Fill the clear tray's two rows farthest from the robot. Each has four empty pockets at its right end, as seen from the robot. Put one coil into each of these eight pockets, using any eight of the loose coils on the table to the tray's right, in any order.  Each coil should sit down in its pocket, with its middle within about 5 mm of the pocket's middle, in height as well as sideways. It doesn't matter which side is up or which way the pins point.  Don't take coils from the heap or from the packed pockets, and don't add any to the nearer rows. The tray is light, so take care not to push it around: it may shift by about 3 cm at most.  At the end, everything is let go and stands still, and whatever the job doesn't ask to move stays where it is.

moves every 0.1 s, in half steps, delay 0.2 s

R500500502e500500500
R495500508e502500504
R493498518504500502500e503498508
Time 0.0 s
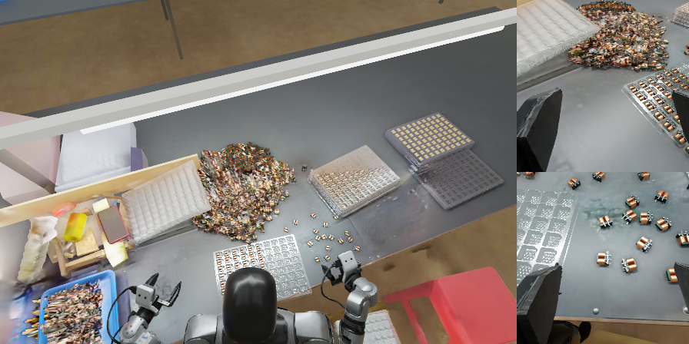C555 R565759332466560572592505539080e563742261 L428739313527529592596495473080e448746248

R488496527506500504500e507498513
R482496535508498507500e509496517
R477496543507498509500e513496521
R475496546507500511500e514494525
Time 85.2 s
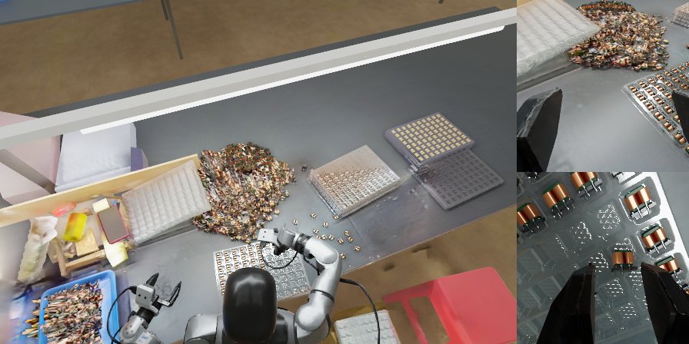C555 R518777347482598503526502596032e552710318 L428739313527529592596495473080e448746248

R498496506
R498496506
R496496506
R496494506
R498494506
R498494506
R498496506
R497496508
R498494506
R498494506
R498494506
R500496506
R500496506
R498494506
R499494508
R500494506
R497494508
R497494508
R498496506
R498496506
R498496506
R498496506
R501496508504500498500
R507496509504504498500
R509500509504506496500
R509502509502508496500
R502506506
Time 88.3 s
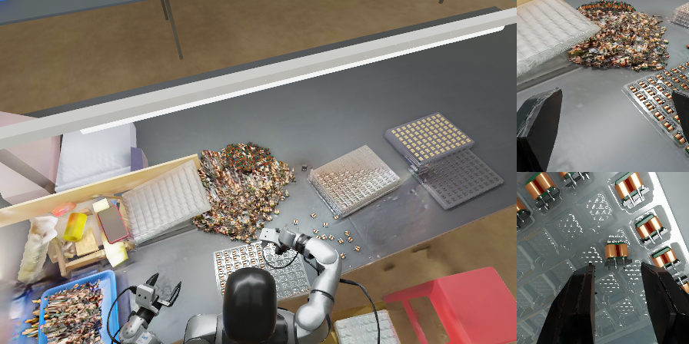C555 R520779348484599505531500595032e552711317 L428739313527529592596495473080e448746248

R498508506
R498506504
R498504504
R498502504
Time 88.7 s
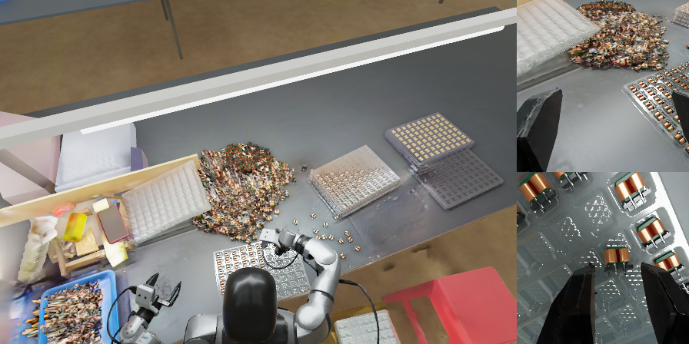C555 R520781348483598505531501595032e552713317 L428739313527529592596495473080e448746248

hold
hold
hold
hold
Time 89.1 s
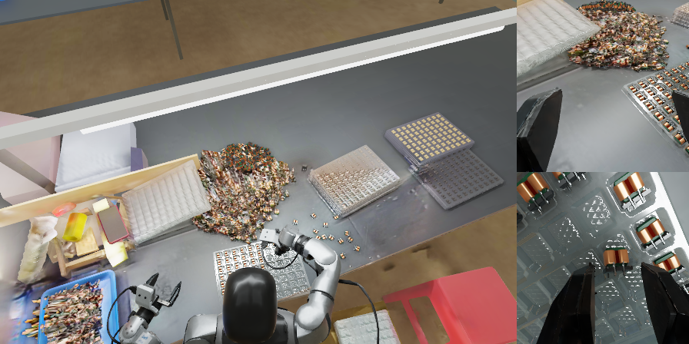C555 R520781348483598505531500595032e552713317 L428739313527529592596495473080e448746248

hold
R500496504
R500496502
hold
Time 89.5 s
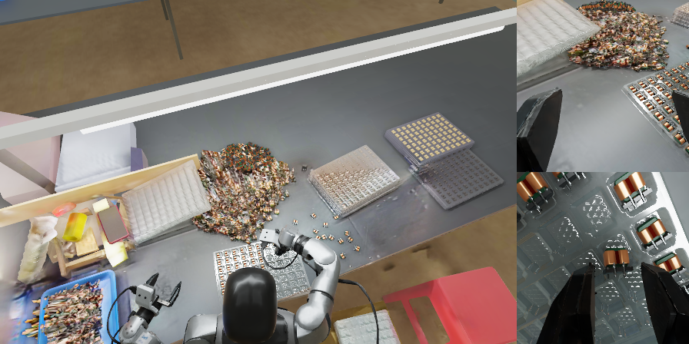C555 R520782348484599505531500595032e551713317 L428739313527529592596495473080e448746248

hold
hold
R500500500
R500504500
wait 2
R498502498500500500469
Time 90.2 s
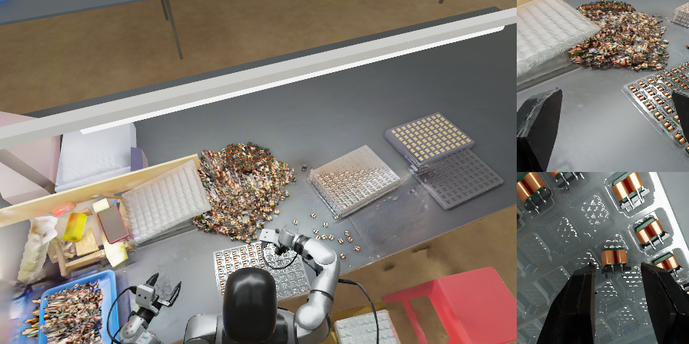C555 R520782348484599506530499595032e551713317 L428739313527529592596495473080e448746248

R498502498500500500469
R500502498500500500482
R500502498498500502483
R500502498498500502483
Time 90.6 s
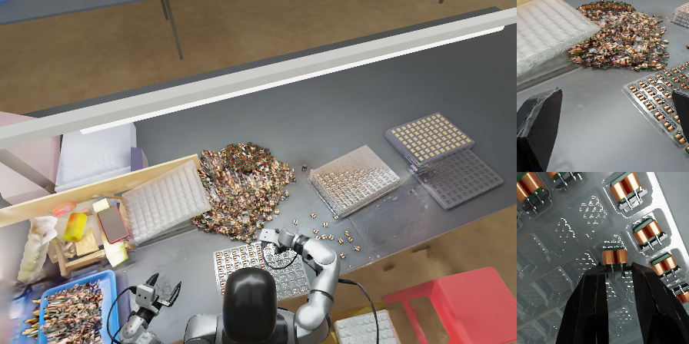C555 R520782349484599507530498595018e551713317 L428739313527529592596495473080e448746248

hold
hold
R502502498
hold
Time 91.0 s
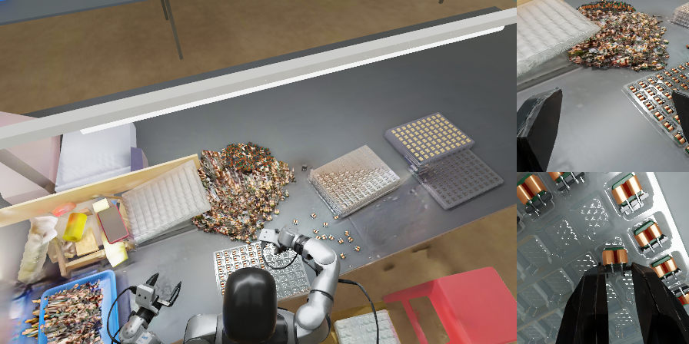C555 R520782349484598506530499595018e551713317 L428739313527529592596495473080e448746248

hold
R500496500502500502490
R500488502
R496484502503494510490
R492482501505488516490
R492482505508478525490
R488490503508468529490
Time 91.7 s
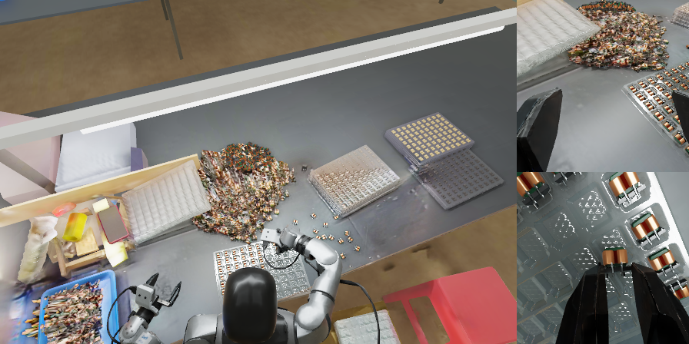C555 R521781349483598507530499595018e553712317 L428739313527529592596495473080e448746248

R486494505508460529490
R490496505508458527490
R492498505507460522490
R496498506505462520490
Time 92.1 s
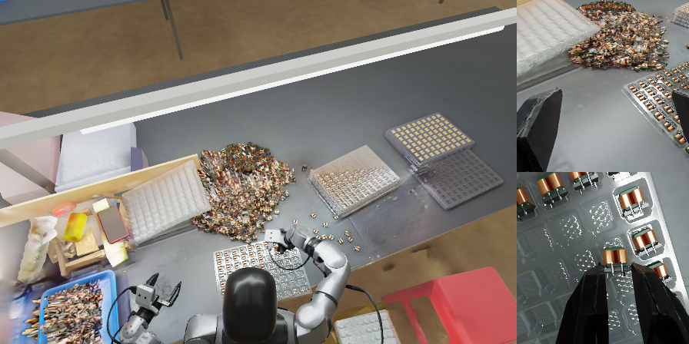C555 R520779349465594506511498599018e558712314 L428739313527529592596495473080e448746248

R496500504503470514490
R496500504501474512490
R498500502499484508490
R498500502500490506490
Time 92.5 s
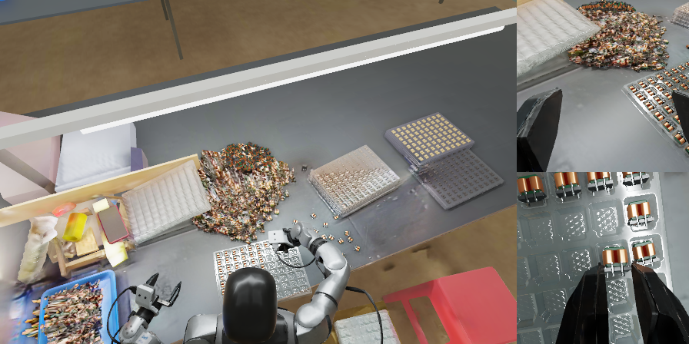C555 R519779349455589499491496599018e559715313 L428739313527529592596495473080e448746248

R498498502500496504490
R496498502
R496498502
R494498502
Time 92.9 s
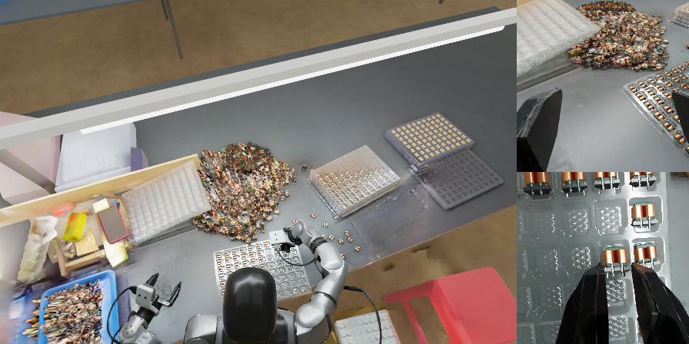C555 R520780349453588496484496599018e557716314 L428739313527529592596495473080e448746248

R494498500
R494498500
R494496502
R496496502
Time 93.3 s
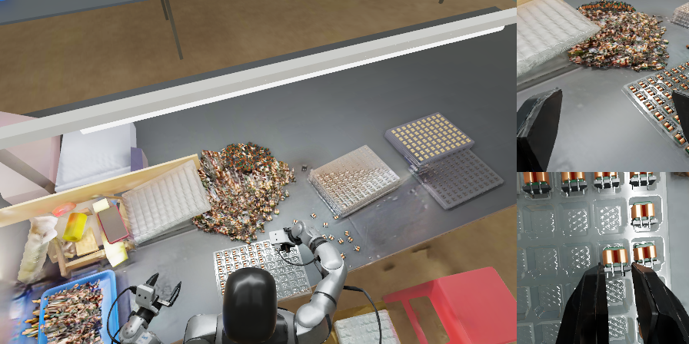C555 R520780349453588496484496599018e557716314 L428739313527529592596495473080e448746248

R496496502
R496496502
R496496502
R496496502
R496496502
R496496502
R496496502
R498498502
R498498502
R498498502
R496496502
R496498502
R496498502
R496496502
R496498502
R496498502
R496498502
R494498500
R494498500
R496498500
hold
R496498500
R494498498
R494500498
R494502498
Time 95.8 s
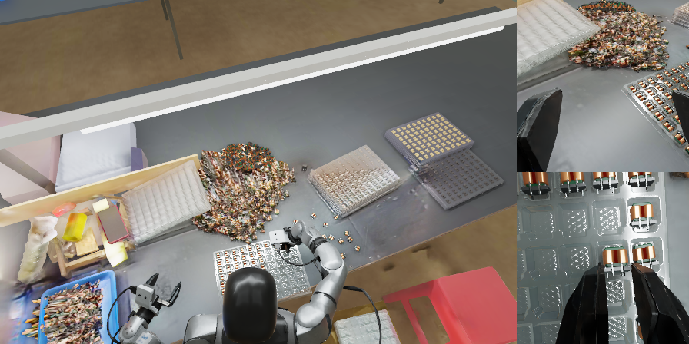C555 R520780350453588496484496599018e557716314 L428739313527529592596495473080e448746248

R498504500
R498506500
R496506500
R498508500
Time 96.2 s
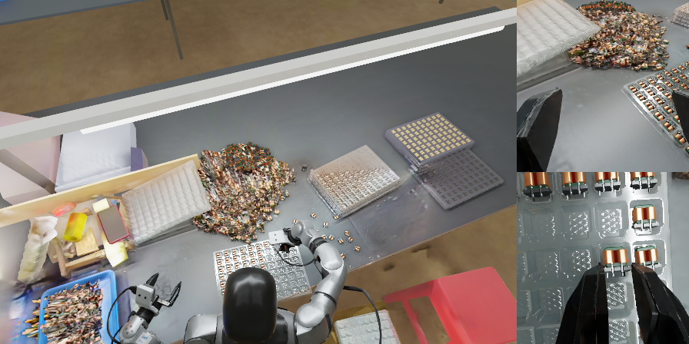C555 R519780349453588496484496599018e557716314 L428739313527529592596495473080e448746248

R498506502
R498504502
hold
hold
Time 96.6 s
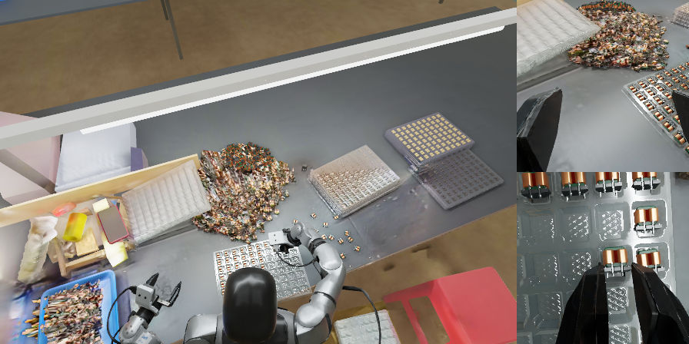C555 R519781349452588495484497599018e556717314 L428739313527529592596495473080e448746248

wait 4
R502500498
R504502498
hold
R504502500
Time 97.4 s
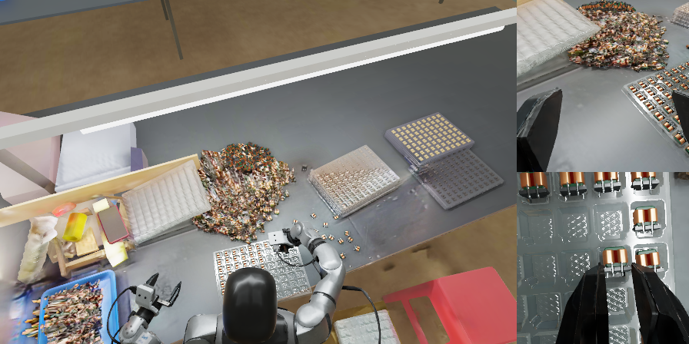C555 R519781349452588495484496599018e556717314 L428739313527529592596495473080e448746248

R504500500500500500514
R504500500500500500512
R502500500500500500510
hold
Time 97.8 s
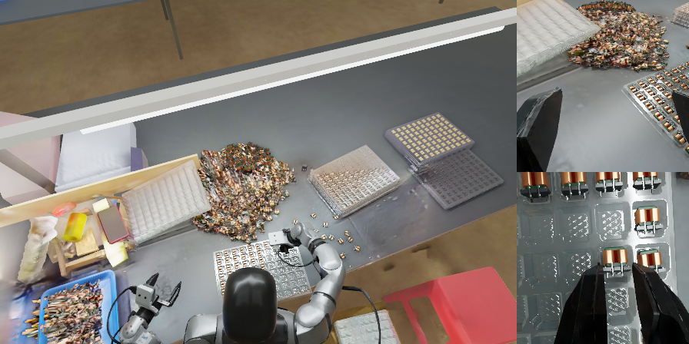C555 R519781349452588495484496599024e556718314 L428739313527529592596495473080e448746248

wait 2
R502496500
R502492500
R502482502500502500506
R500472502502500500506
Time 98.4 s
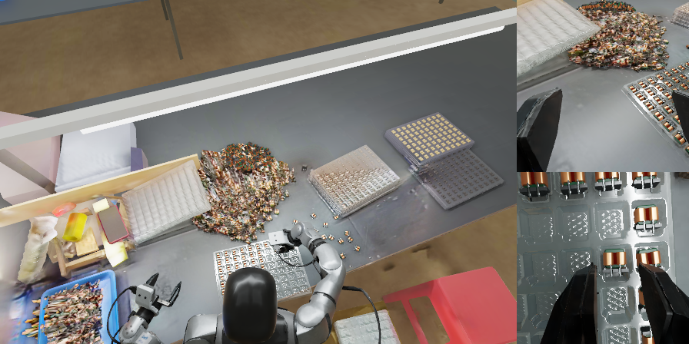C555 R519781349452588496484496599029e556717314 L428739313527529592596495473080e448746248

R510466501502508502500
R522466499500516502500
R536472498500524504500
R546476495500526504500
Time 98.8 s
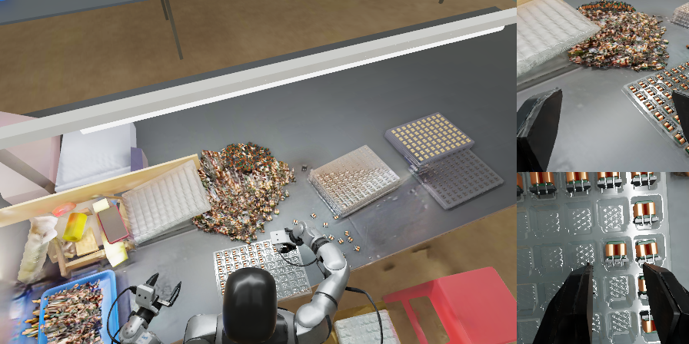C555 R521778349453588497487496599034e560715313 L428739313527529592596495473080e448746248

R561482494500530504500
R571484493500534504500
R569486493500534504500
R571488495500534504500
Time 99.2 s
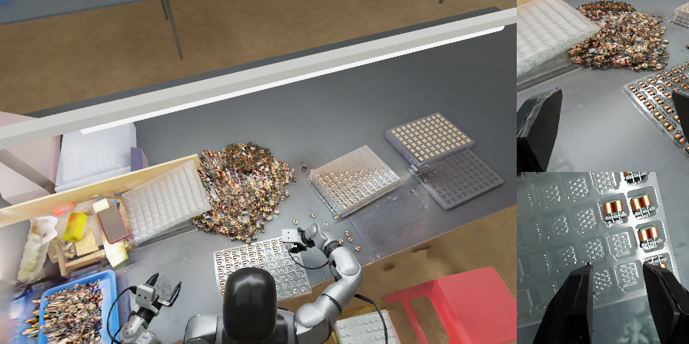C555 R530775348453588504502497600034e567711308 L428739313527529592596495473080e448746248

R546492497500524504500
R550492499502526504500
R562492498502532504500
R556492500502528502500
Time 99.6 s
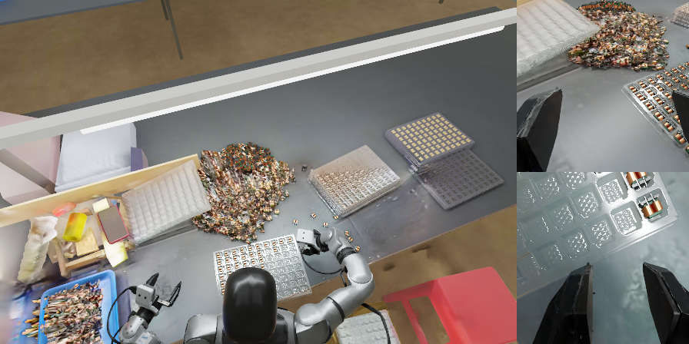C555 R543774347454588512521498598034e573709302 L428739313527529592596495473080e448746248

R558494500502530502500
R566496500502536502500
R554496500502530502500
R554496502502532502500
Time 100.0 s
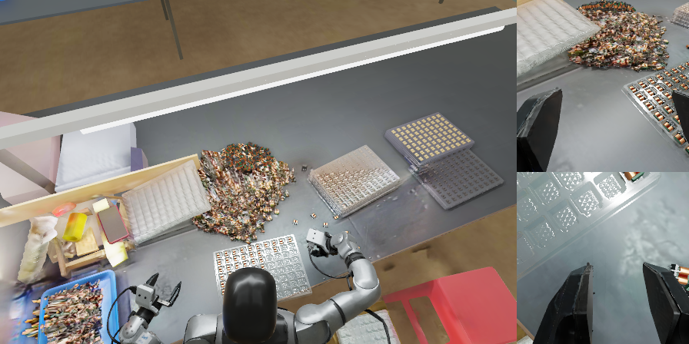C555 R552773346455587519536498593034e576707298 L428739313527529592596495473080e448746248

R564498498502536502500
R578500497502546502500
R574500499502546502500
R568502500502546502500
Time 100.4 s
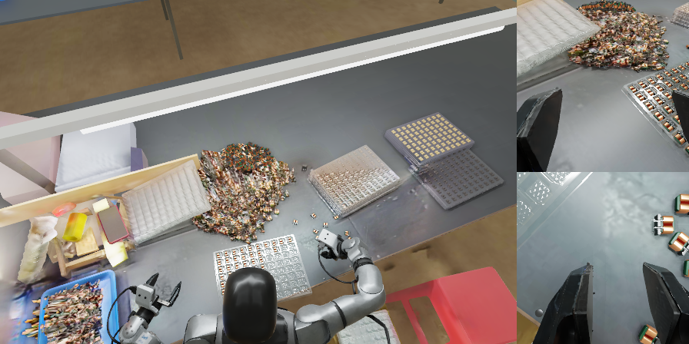C555 R563774345460587529557499582034e578707294 L428739313527529592596495473080e448746248

R564504498500544500500
R546502499500532500500
R540502499500530500500
R538504497500530500500
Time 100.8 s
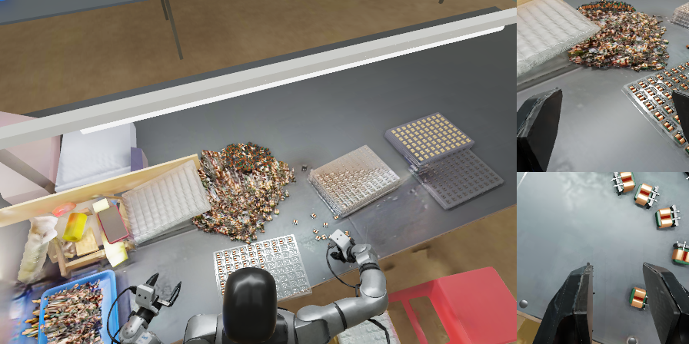C555 R573775346467587538575500566034e579707291 L428739313527529592596495473080e448746248

R536504496500528500500
R532502498500526498500
R530504498500524498500
R526506496500524498500
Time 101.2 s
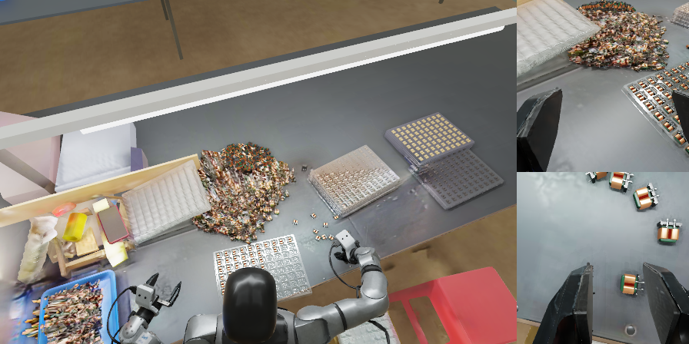C555 R577776346472586542584500554034e579707291 L428739313527529592596495473080e448746248

R522508495500526500500
R520510495498528500500
R516508497498524500500
R510506497498518500500
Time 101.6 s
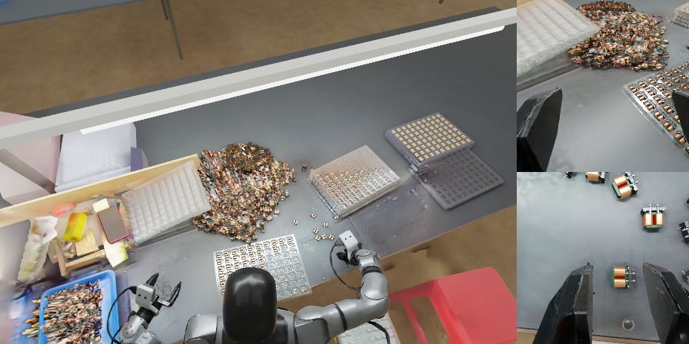C555 R580778346479586546591500542034e580707290 L428739313527529592596495473080e448746248

R506506496500510500500
R506504494
R506502496
R504500498
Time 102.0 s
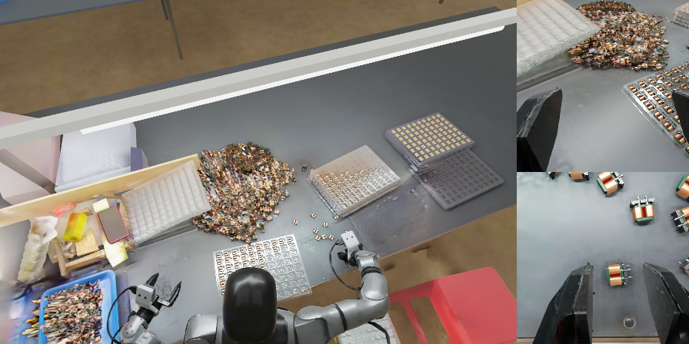C555 R582779346483587547594500534034e580708290 L428739313527529592596495473080e448746248

R506498498
R506498498
R506498498
R506500498
R506500496
R506500496
R506500496
R504498498
R504498498
R504498498
R506498498
R506500498
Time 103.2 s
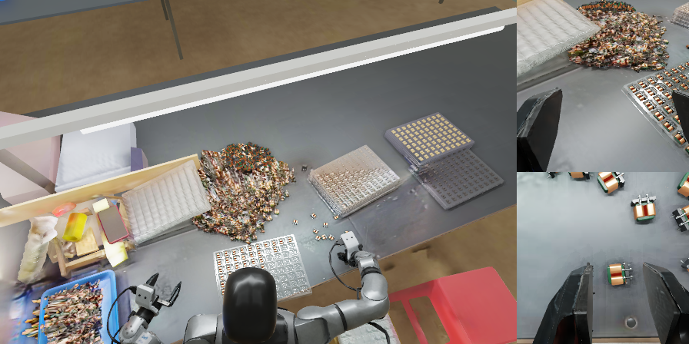C555 R581779346483586547594500534034e580708290 L428739313527529592596495473080e448746248

R506500498
R506498498
R506500498
R506500498
R506498498
R504500498
R504500498
R504500498
R504500496
R504500498
R504500498
R504498498
R504498498
R506502496498494500500
R510506495498490500500
R514510495498488498500
R510516495498488498500
R511514493498492498500
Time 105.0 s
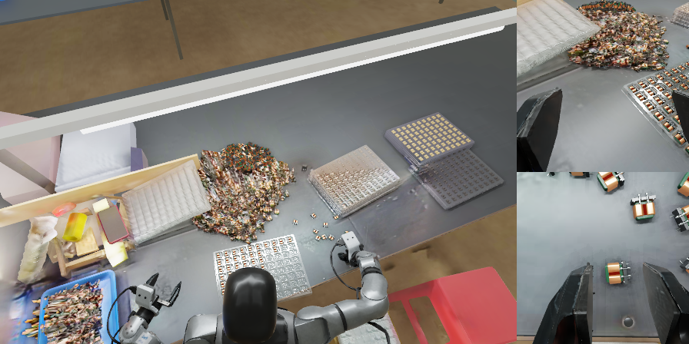C555 R582779346481586547593501536034e580708290 L428739313527529592596495473080e448746248

R510514495
R509516493
R507516492
R509514493
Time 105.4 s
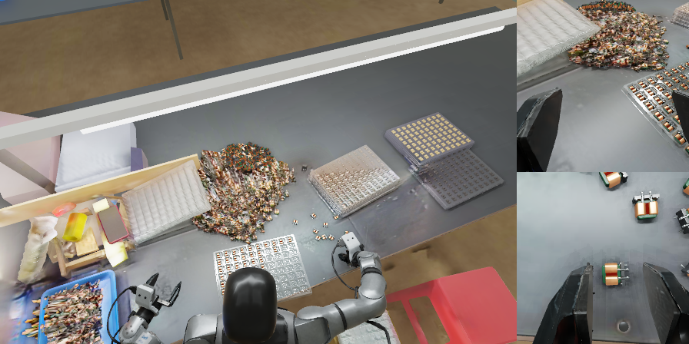C555 R582781346478586546591501541034e579711291 L428739313527529592596495473080e448746248

R507514492
R507514492
R507510492
R507508492
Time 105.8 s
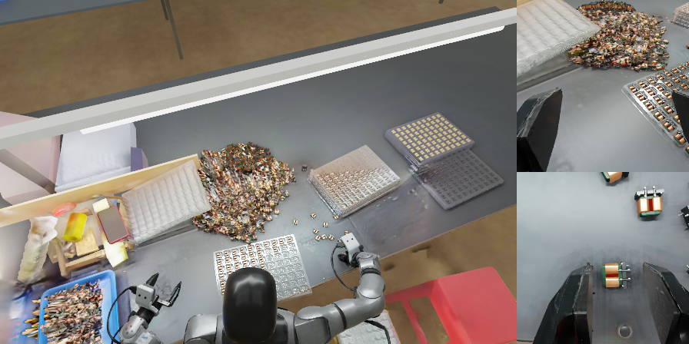C555 R582783346478586546591501541034e578712291 L428739313527529592596495473080e448746248

R505506492
R505506492
R505506492
R505506492
R505506492
R505506492
R505506492
R505506492
R504504494
R504504494
